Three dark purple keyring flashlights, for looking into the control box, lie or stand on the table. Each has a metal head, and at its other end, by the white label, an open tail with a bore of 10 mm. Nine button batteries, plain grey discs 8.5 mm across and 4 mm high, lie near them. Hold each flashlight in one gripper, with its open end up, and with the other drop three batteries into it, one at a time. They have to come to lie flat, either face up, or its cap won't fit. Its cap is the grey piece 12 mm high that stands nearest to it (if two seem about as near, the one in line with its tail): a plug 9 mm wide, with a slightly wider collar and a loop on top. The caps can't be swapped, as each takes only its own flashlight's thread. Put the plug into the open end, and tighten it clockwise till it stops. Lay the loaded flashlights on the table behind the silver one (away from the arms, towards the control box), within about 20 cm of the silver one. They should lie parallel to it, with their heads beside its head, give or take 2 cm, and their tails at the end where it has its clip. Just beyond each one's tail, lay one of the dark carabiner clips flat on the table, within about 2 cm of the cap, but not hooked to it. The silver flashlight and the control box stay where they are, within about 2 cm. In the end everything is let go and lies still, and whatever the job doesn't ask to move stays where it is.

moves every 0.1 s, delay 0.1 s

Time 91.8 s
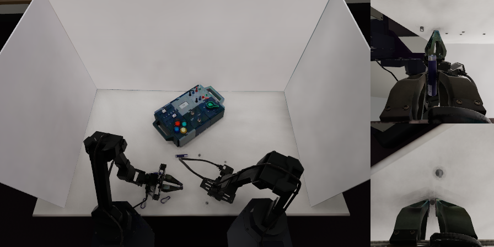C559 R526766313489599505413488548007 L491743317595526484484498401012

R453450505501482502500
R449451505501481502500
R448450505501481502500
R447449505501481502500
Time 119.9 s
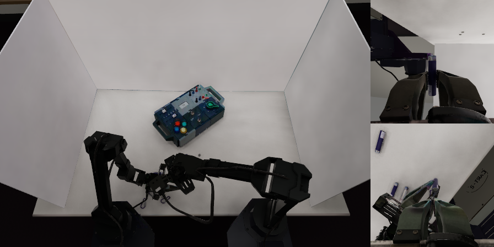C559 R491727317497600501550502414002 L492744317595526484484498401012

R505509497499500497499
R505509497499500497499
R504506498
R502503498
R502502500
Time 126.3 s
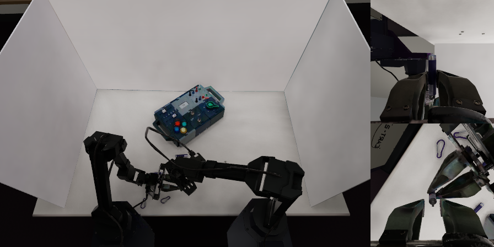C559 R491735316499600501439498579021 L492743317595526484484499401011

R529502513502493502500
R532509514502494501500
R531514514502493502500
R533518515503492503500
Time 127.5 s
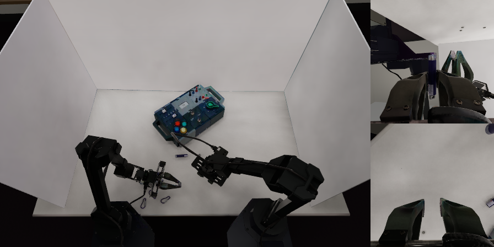C559 R520750328493600505421492560022 L490740317593529480477508403011

R525515512502496502500 L497502507510506501490
R525518510501496501500 L497503508511507501490
R526521509501493501500 L496503509512508501490
R531526511501493502500 L495504510514509501490
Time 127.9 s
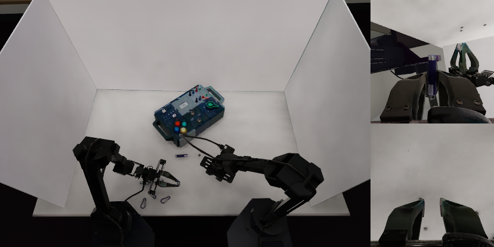C559 R528756332490599506416489553022 L488741319591534476469518407011

R522518508501496502500 L496503508510506500490
R511516504 L495504510513508501490
R503517500 L493505512517511501490
R501513500 L492507514520514501490
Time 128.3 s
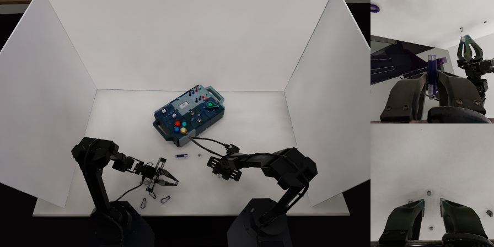C559 R535762335488599506414487549022 L486742320588538472460529413011

R501507500 L491507514520515501490
R501503499 L491507514521515501490
R501502499 L491507515521515501490
L491507515521515501490
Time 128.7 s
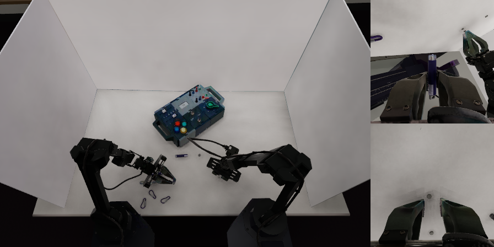C559 R535764335488599506414486549022 L483745323582547466445545430011

R502501499 L491506516521515500490
L491506516521516500490
L491506516520516500490
L491506516520516500490
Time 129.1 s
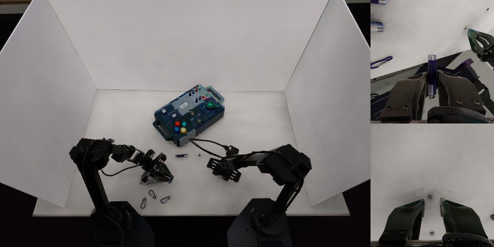C559 R535765334488599506413487548022 L480748326575555463434558452011

L491506516520516500490
L492506516520516500490
L492506517520517500490
L492506517520517500490
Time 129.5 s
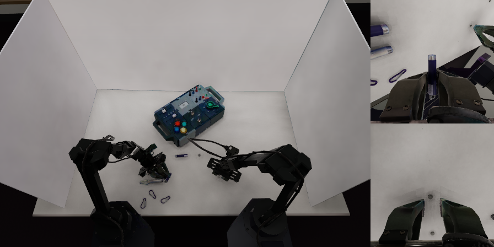C559 R535765334488599506414487549022 L476750329567564462427564478011

L492505517520517500490
L493505517520518500490
L493505517520518500490
L494505517519518500490
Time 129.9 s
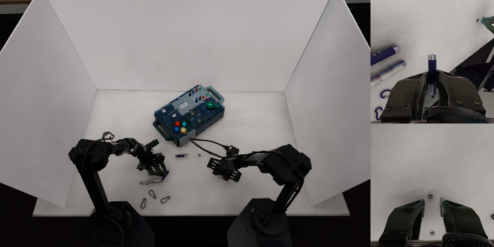C559 R535765334488599506414487549022 L472753332559572464424565506011

L495504516519519500490
L495504517520519500490
L494504517520519500490
L494504517519519500490
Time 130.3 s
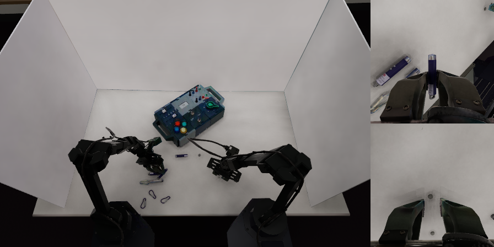C559 R535765334488599506414487549022 L469756335552579467428561534011

L494504517518519500490
L495504518518520501490
L495504517519520501490
L495504518519520501490
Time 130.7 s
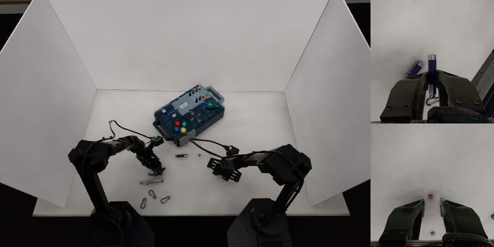C559 R535765334488599506414487549022 L465758338544585472438552559011

L495504518518520501490
L495504517517520501490
L495503517517520501490
L495503517517520502490
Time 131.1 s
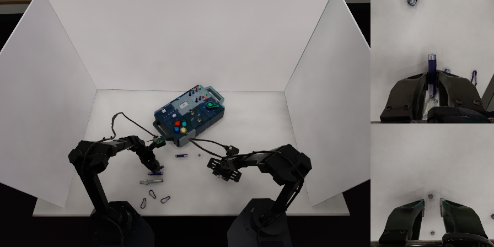C559 R535765334488599506414487549022 L462761342537591479453538580011

L495504515517520502490
L496505513517521502490
L497506511516520503490
L498507508515520503490
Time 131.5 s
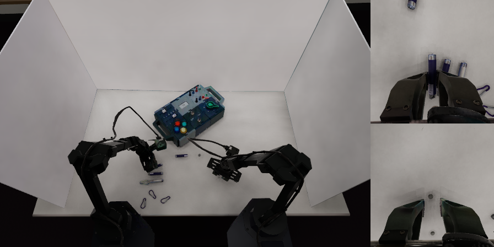C559 R535765334488599506414487549022 L459763346530595488472521594011

L500509506514519503490
L502506504510514502490
L502506503506507501490
L502507502503503501490
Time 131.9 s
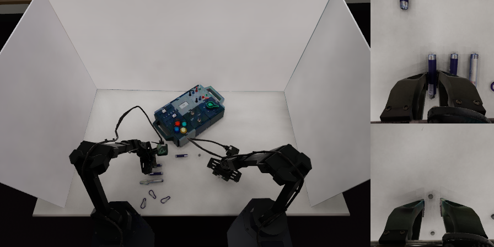C559 R535765334488599506414487549022 L458766348526597496489507599011

L502508502
L503509501
L504510500
L503508499
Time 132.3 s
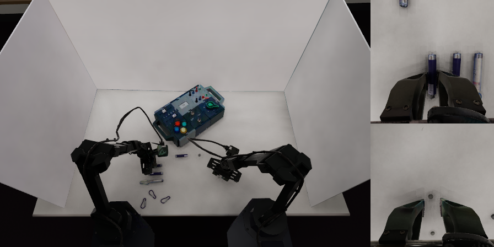C559 R535765334488599506414487549022 L458768348525597498490505599011

L503504500
L503503500
L502504499
L502503500
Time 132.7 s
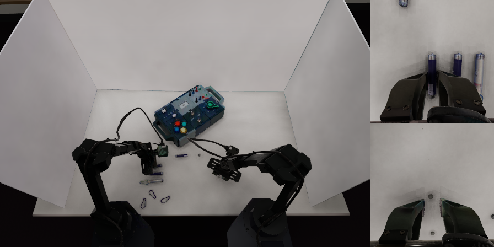C559 R535765334488599506414487549022 L458768348525597498490505599011

L502503499
L503504499
L502503499
L502503499
L502503499
L503503500
L503501500
L502500500
L502501499500502500514
L502501499500502500512
L502500500500502500509
L502501500
L502500500
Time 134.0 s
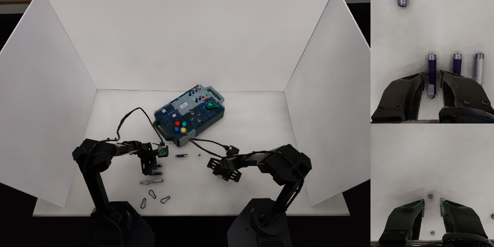C559 R535765334488599506414487549022 L458768348525597497491505599022

hold
L499492501
L496483501
L507478506497497503506
L517477512495492506506
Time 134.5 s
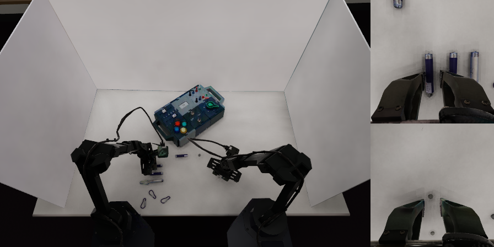C559 R535765334488599506414487549022 L458766347524597495491507599023

L530481516495490510500
L536485517496490513500
L525491514494471511500
L512496509494452509500
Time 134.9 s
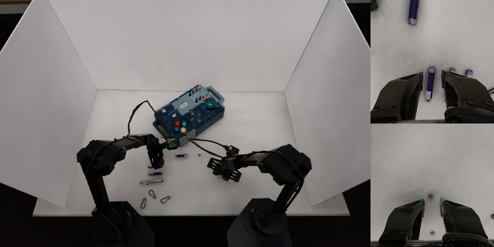C559 R535765334488599506414487549022 L466761350513598489473515595027

L502497509494439507500
L501496509495437506500
L501497508495437506500
L502496508495437506500
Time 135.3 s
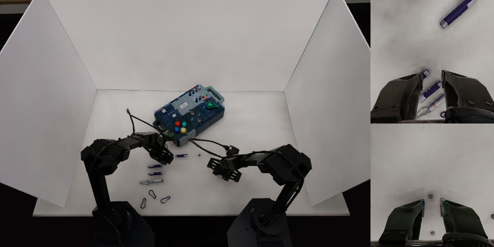C559 R535765334488599506414487549022 L468761350510599487415515550027

L501496508495436506500
L501496509495436506500
L501496509495436506500
L501497509495436506500
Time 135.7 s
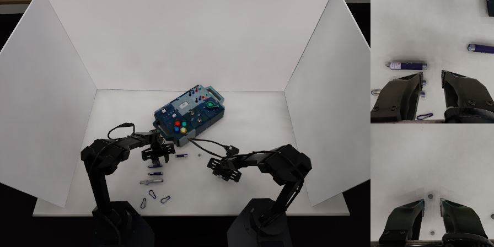C559 R535765334488599506414487549022 L469761350510599487405506471027

L501497509495437506500
L500497509495436506500
L512495512498454509500
L524493516501473513500
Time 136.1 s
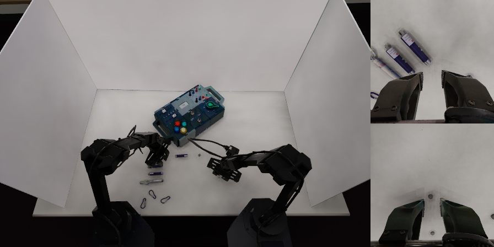C559 R535765334488599506414487549022 L469761351510599487454493412027

L533492516504485515500
L535492515506488516500
L533493516509487514500
L531493517511487513500
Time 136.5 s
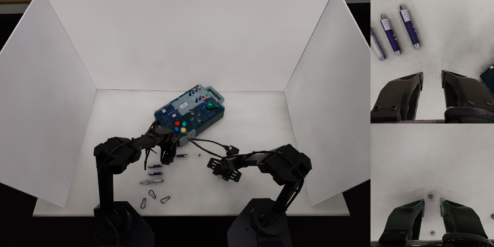C559 R535765334488599506414487549022 L479760355494599490479489403027

L528493516513487512500
L526492514513489510500
L520492512511493506500
L516494512512492504500
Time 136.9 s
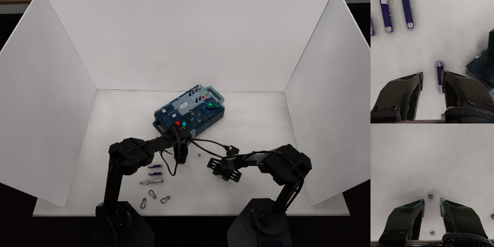C559 R535765334488599506414487549022 L487759359480598500495499400027

L514497511512491504500
L514498511512492503500
L510500508508496502500
L506501507505499500500
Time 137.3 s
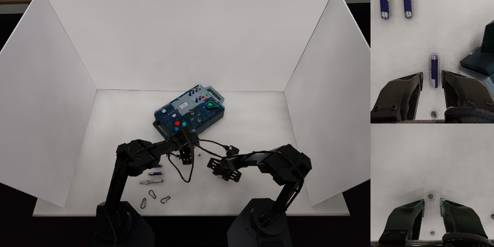C559 R535765334488599506414487549022 L491760360473596509505511401027

L504501507503500499500
L504501507
L503503506
L502501506
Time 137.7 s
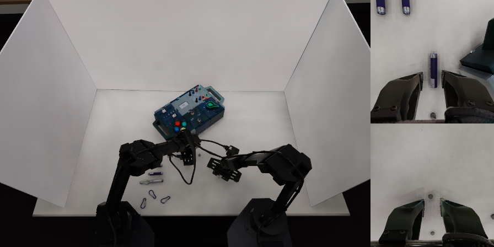C559 R535765334488599506414487549022 L491763361473596511505513401027

L502498505
L502496506
L502496505
L502496505
L502495505
L502495505
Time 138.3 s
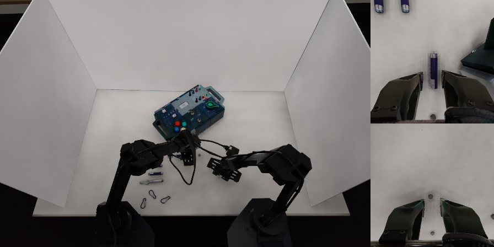C559 R535765334488599506414487549022 L491763361473596511505513401027

L502495505
L501497503
L501497502
L500498501
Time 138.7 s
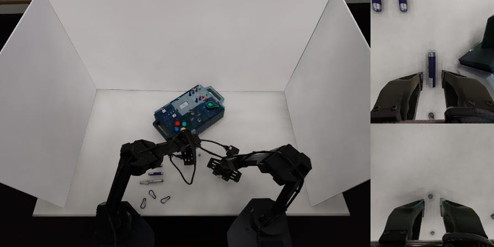C559 R535765334488599506414487549022 L492763362473596512505514401027

L500498501
L501498501
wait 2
L499504501500499500500
L497508502
L496511503
L496511502
L495512500
L495513498
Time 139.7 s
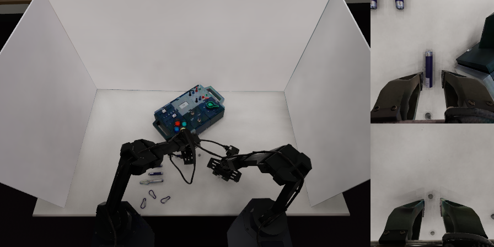C559 R535765334488599506414487549022 L492764363474596513506515401027

L494515499
L493516499
L492516499
L494513498
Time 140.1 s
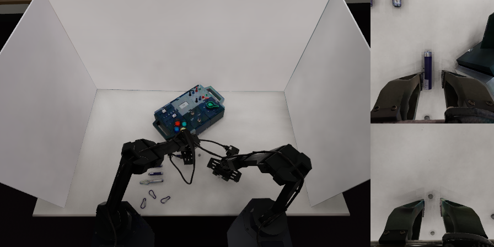C559 R535765334488599506414487549022 L492766364475596514506515401027

L494510497
L494509497
L494509496
L495506497
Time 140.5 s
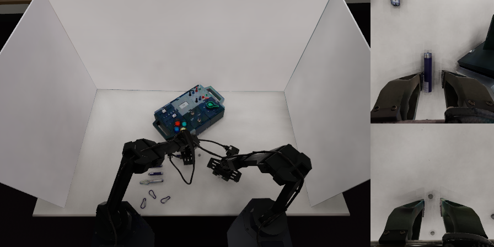C559 R535765334488599506414487549022 L491767364474596513506515401027

L497504498
L498502498
L498502499
L498502499
L498502498500499501479
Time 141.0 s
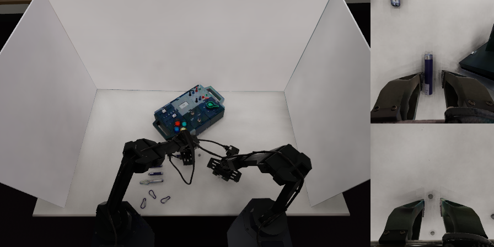C559 R535765334488599506414487549022 L491768364474596513506515401027

L498501499500499500479
L499501498500500500489
hold
hold
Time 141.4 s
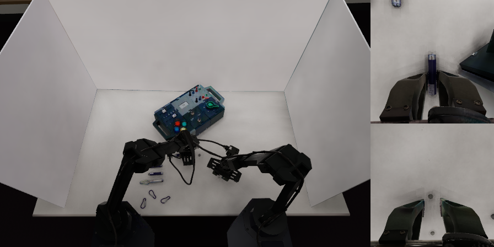C559 R535765334488599506414487549022 L491768364473596513507515401012

L499501498
L499486499495501500490
L498472498490502501490
L500467499484503500490
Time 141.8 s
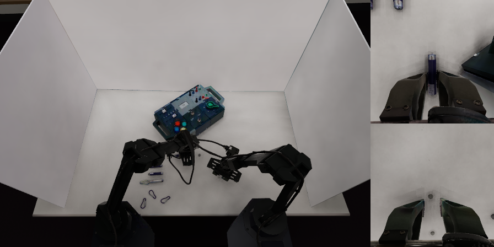C559 R535765334488599506414487549022 L489768362472596509505510401012

L505465504482503497490
L507468503480503495490
L507470502479503493490
L506475499479503492490
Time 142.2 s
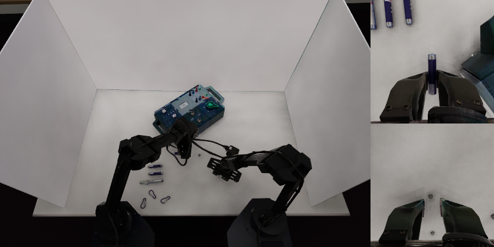C559 R535765334488599506414487549022 L489758362474596487500486401011

L506478497479503491490
L507479495480503489490
L507481493480502487490
L507483489481502486490
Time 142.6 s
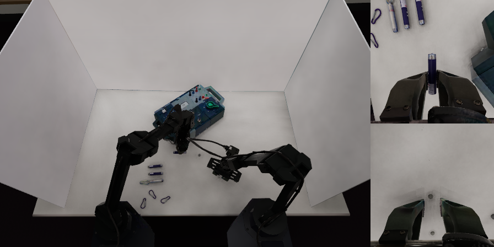C559 R535765334488599506414487549022 L490752360484591463493461408011

L507485488482501485490
L509487484484501483490
L508489483485500482490
L507490480486498481490
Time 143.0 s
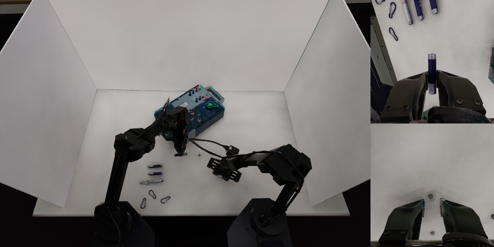C559 R535765334488599506414487549022 L491749355499583444482445419011

L507490478486497480490
L507489478488497479490
L508487479490496478490
L508487480493494478490
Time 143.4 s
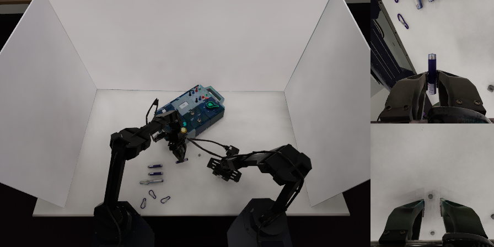C559 R535765334488599506414487549022 L492748347518570431469437428011

L508487480494493478490
L508487481496491477490
L508487481497490477490
L507487481499489478490
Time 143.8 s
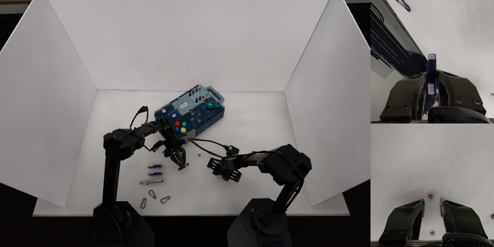C559 R535765334488599506414487549022 L494746339541557428458442430011

L507488481501488478490
L507489481503487479490
L507489481504486480490
L507490482505485481490
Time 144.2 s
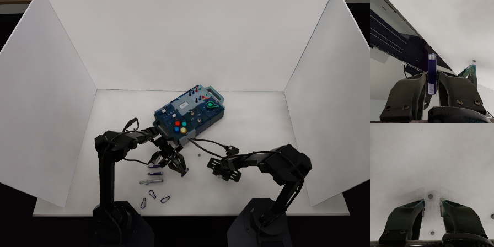C559 R535765334488599506414487549022 L496743331563544436453456423011

L507491482507484482490
L506491482508484484490
L505492483509483485490
L505492483511482487490
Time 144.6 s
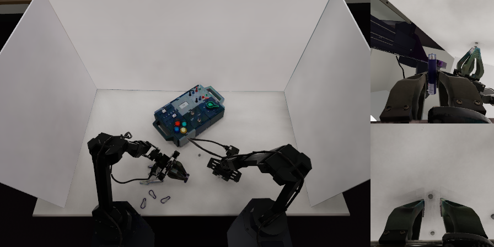C559 R535765334488599506414487549022 L498741324581534452459474412012

L504493483510483489490
L503495489507488493490
L503499492508488494490
L504501491509487494490
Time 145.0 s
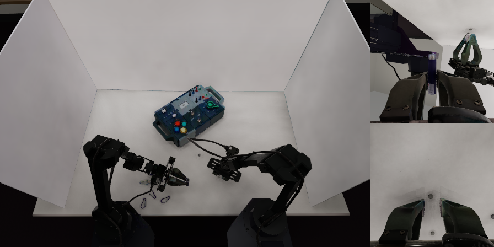C559 R535765334488599506414487549022 L498740320592529472474490404012

L502503490507489496490
L502505493502494498490
L501507495
L501508497
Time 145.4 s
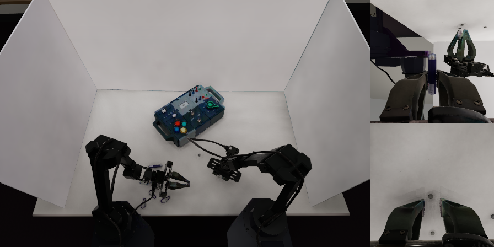C559 R535765334488599506414487549022 L499740318595527485484500401012

L501508496
L501508497
L501505498
L502502498
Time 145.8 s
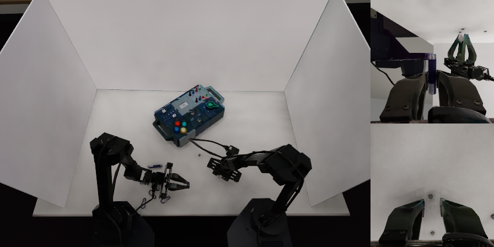C559 R535765334488599506414487549022 L499743318595527485484499401012

L502501499
L502500499
L502500499
L502500499
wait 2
